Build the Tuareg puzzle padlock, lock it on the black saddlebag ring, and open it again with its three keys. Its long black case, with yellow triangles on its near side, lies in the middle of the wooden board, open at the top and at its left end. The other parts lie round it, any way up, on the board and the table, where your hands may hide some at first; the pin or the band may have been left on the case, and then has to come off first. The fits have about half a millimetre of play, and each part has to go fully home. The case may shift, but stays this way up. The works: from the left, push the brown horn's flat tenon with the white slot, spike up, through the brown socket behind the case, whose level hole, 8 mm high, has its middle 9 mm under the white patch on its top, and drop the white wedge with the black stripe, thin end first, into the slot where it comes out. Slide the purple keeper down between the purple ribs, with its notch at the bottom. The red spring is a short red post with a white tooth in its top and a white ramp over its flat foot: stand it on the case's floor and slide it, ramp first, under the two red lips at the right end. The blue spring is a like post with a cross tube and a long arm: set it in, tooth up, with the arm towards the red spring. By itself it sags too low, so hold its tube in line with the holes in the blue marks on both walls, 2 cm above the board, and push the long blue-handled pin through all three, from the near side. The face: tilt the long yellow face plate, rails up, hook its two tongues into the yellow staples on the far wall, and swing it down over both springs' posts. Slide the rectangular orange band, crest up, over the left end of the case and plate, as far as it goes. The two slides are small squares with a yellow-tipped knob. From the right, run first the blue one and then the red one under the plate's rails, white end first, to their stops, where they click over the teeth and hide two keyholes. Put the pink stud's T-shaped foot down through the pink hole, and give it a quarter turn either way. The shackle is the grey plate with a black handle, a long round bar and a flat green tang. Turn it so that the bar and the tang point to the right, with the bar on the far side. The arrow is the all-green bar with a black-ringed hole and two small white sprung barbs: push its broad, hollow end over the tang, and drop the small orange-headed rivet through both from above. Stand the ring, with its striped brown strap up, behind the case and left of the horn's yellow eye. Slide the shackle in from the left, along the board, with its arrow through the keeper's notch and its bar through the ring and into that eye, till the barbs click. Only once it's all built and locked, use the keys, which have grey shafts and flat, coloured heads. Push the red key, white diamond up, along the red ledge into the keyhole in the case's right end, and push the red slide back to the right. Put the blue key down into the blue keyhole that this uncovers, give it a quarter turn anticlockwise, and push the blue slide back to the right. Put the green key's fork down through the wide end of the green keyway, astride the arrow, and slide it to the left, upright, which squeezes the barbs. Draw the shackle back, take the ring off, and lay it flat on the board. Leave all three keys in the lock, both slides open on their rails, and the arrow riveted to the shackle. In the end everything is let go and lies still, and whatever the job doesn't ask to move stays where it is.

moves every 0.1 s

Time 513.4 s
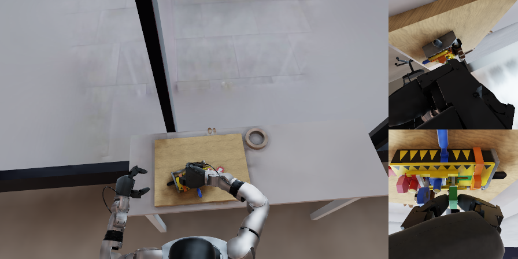C561 R492765340482583553405500468011e549726299 L447756331587538531487458590055e424745256

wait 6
R500500499
R499499499499499501493
hold
hold
hold
hold
R499498499
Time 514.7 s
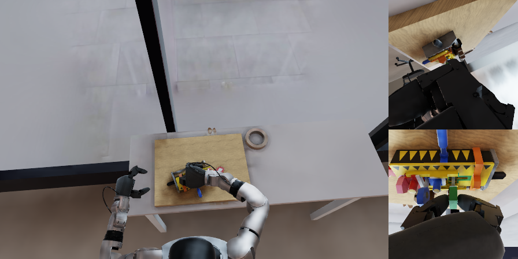C561 R492765340481583552406499467011e549726299 L447756331587538531487458590055e424745256

R498497499500500502493
R498498499
R498498500
R499498501
R499498501
R499498501
R499498501
R499498501
R499498501
R499498501
R499498501
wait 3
R497498500500500501493
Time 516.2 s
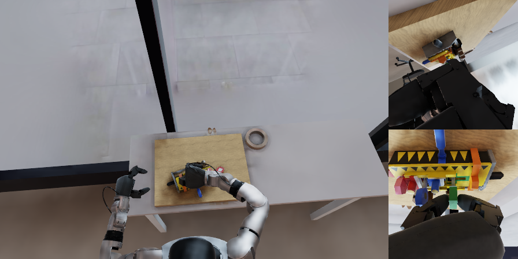C561 R491765339480583552406498467011e549726299 L447756331587538531487458590055e424745256

R494498499499500503493
R495499499
R498499500
hold
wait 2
R497500500
